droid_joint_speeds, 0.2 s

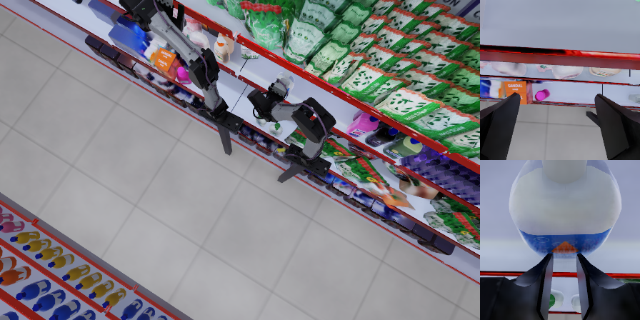R joints 74 101 41 2 66 56, 226 33 367, 94 -5 -35, -6 -100 -1, 27. L joints 76 94 108 -83 53 66, 192 513 631, 83 1 -56, -1 -100 -2, 87. Camera -335 -48 1588, 15 8 -99, 46 -89 0

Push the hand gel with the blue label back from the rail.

[-0.38, 0.12, -0.06, 0.77, -0.24, -0.64, 0.69, 0.00, 0.00, 0.00, 0.00, 0.00, 0.00, 0.00]
